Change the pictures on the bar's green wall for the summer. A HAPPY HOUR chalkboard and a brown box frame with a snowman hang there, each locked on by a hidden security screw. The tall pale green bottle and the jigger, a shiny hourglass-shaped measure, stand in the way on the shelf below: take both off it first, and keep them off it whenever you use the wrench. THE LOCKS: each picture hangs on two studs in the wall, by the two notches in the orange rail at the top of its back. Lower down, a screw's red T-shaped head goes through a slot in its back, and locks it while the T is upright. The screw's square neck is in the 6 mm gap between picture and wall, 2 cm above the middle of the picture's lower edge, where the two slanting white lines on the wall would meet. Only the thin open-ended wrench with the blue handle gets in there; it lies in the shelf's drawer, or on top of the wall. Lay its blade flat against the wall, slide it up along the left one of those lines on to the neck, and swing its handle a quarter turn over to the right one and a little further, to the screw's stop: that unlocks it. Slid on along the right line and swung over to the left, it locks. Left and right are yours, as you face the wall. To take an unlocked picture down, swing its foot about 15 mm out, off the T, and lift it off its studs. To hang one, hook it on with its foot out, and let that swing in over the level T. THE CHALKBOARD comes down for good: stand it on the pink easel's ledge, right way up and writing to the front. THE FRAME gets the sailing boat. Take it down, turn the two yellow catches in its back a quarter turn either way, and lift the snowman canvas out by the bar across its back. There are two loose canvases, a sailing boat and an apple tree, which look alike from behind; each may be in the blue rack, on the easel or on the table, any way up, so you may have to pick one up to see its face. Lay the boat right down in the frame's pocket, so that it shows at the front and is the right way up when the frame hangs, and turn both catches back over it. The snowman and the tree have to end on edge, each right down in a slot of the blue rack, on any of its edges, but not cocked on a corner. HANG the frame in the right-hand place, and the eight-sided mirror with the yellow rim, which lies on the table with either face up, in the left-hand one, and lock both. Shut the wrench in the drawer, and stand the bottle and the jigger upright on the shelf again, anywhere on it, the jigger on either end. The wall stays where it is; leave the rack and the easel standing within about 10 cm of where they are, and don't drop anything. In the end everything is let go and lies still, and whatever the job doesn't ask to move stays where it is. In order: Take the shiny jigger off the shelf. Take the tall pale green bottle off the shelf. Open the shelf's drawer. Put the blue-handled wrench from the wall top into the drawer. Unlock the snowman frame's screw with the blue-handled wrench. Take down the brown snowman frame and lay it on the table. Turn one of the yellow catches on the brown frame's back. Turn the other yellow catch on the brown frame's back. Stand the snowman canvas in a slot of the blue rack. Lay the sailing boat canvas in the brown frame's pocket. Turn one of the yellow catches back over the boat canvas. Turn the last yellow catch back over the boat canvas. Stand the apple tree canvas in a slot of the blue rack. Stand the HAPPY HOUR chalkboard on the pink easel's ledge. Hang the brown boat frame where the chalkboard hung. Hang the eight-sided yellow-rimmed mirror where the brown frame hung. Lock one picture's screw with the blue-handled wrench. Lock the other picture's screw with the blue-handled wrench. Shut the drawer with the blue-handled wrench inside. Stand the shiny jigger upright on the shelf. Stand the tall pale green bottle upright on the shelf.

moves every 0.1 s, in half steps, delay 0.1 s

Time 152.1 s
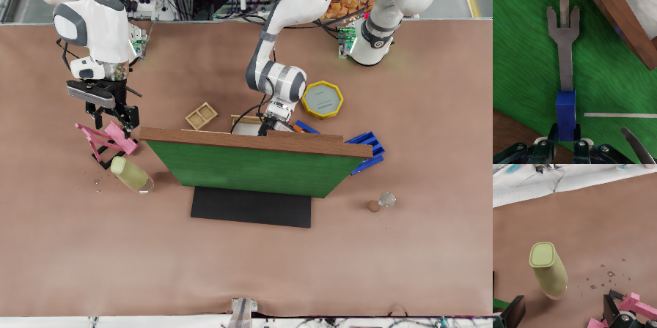C570 R396695343476580445406495533085e363590472 L498732327459529414432427508017e561623445

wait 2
L500504516
L498508532502500498490
L496510552
L498510568502500496490
L501504584500500498490
L503496594500498502490
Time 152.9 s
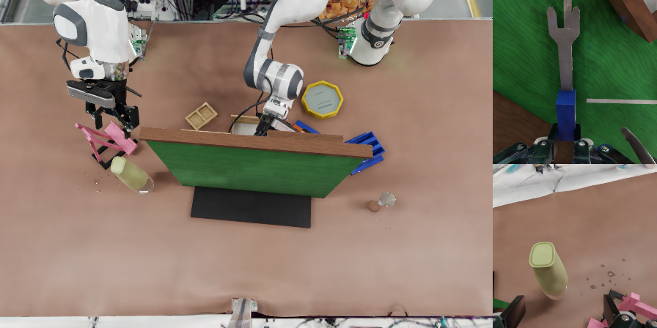C570 R396695343476580445406495533085e363590472 L496735331460531414431428506017e560622447

L505470600500486516490
L509446602500474528490
L511412610500456546490
L513390620500444558490
L517380620500434570490
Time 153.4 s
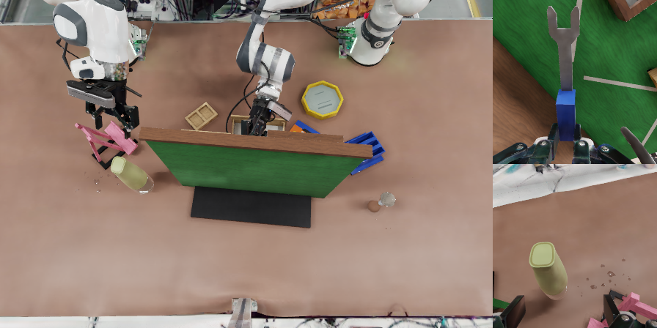C570 R396695343476580445406495533085e363590472 L494732347471527408443418495017e560620456

L521382618500428576490
L527394602498426580490
L529408588495426584490
L524420570489428588490e500500546
L520430558481428592490e486514542
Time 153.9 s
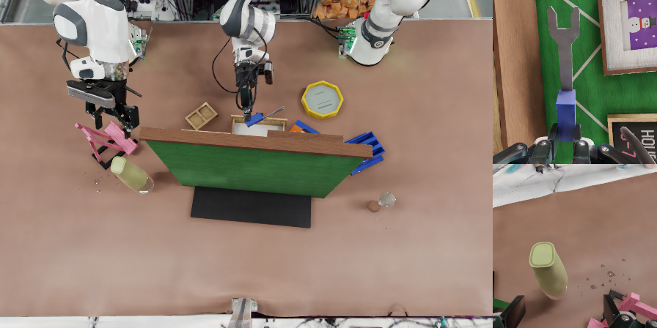C570 R396695343476580445406495533085e363590472 L495715366507522403495403478017e565613466

L516436550473428594490
L510444544465428594490
L506456538457430594490
L504462536451432594490
L504468530443434596490
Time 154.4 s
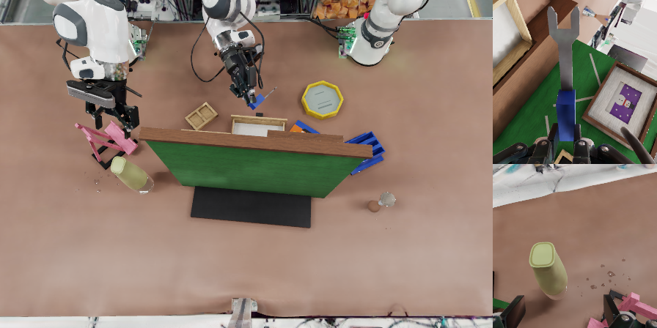C570 R396695343476580445406495533085e363590472 L499705376539525412558418502017e562616471

L504470526437436596490
L504472520431440598490
L504472514427442598490
L506476508423446598490
L508478504421448598490
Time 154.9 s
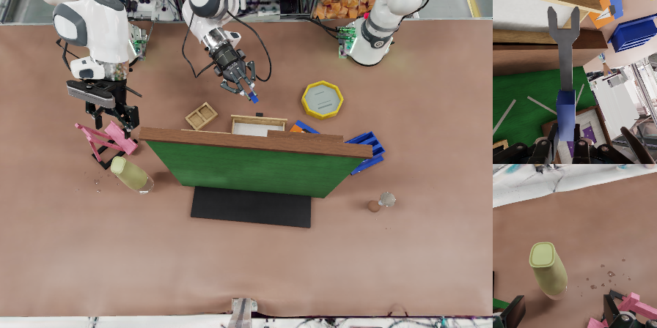C570 R396695343476580445406495533085e363590472 L500704381557530424582483555017e556624472

L508484498419450600490
L510488494419452600490e492516538
L510494486419456602490e498508540
L510500478417462603490
L514510470419464604490
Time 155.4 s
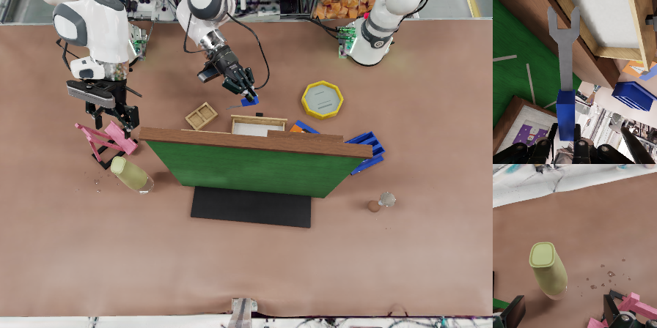C570 R396695343476580445406495533085e363590472 L500706380559535428553551568017e554626475

L522520466421466606490
L528530458425470608490
L534536450429474610490
L538550436435480610490
L542560422437484608490
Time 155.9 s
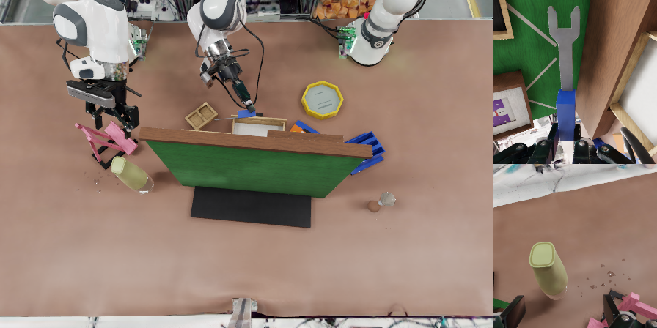C570 R396695343476580445406495533085e363590472 L500716370545542421480591537017e555626479

L543566406443490600490
L543570398447494590490
L533552406458498562490e460578534
L521534416468498538490e460580522
L506514424476500518490
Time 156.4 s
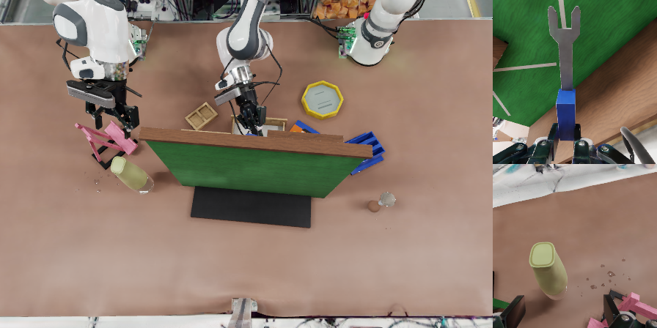C570 R396695343476580445406495533085e363590472 L504731355528542414434574515017e552632480

L496506428482500510490
L490498422486500506490
L489494414488498504490
L489488412490498504490
L489486414492498502490
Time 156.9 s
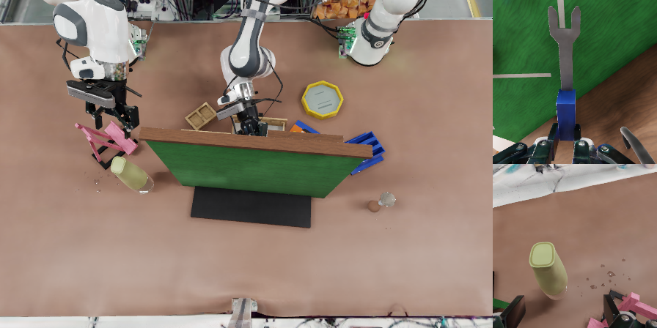C570 R396695343476580445406495533085e363590472 L503735340526538411430571510017e546642476

L492488440494500502490
L494488466
L498488486
L500488498
L502488500
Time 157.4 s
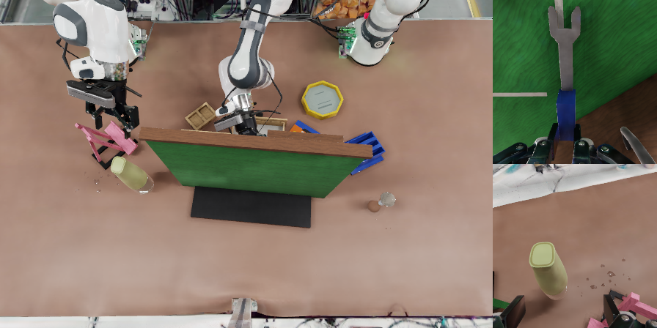C570 R396695343476580445406495533085e363590472 L502735333525538411430570510017e544645470

L506486498
L506486498
L506486498
L506486498
L506488500
L504492502
L504496504
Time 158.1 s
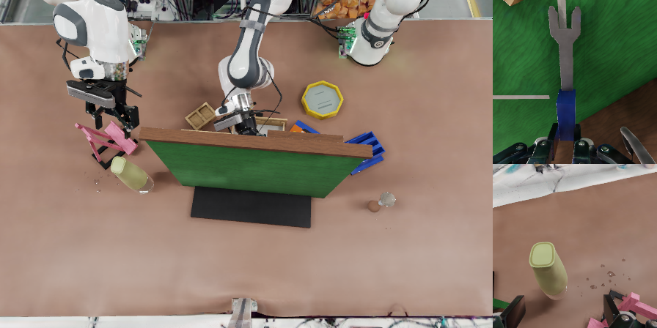C570 R396695343476580445406495533085e363590472 L502733332525537410430571509017e544645471

L504500502
L506500502
L506502500
L506500500
hold
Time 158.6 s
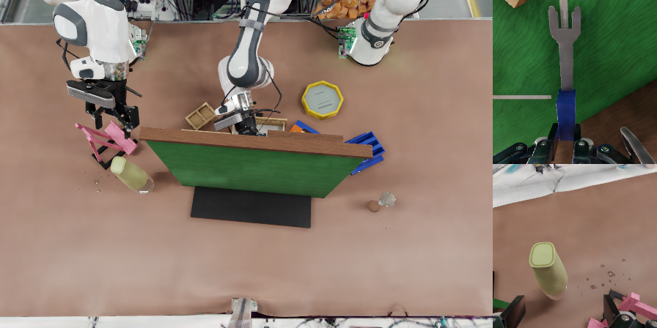C570 R396695343476580445406495533085e363590472 L502733333526535410430571508017e544646471

hold
hold
hold
hold
hold
hold
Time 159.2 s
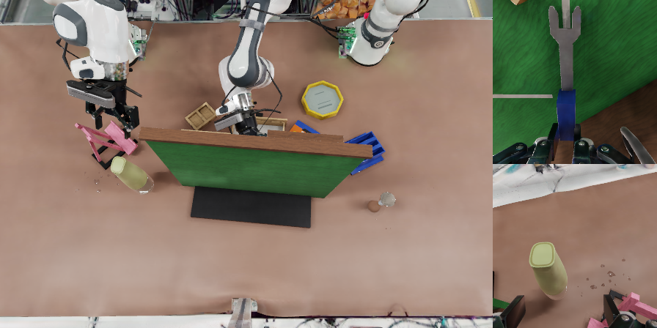C570 R396695343476580445406495533085e363590472 L503733333526535410430571508017e544646472

L496498496
L494496490500500502490
L490494484
L488494480498500502490
L486496482
L484498480
L482500476
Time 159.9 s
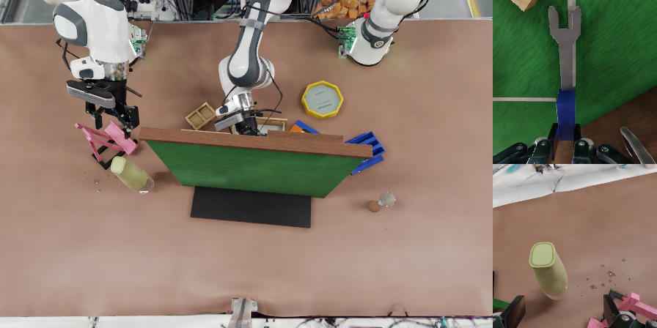C570 R396695343476580445406495533085e363590472 L503731332526534410430571507017e544645471

L482500474
L482502474
L484504474
L484504476
L484506476
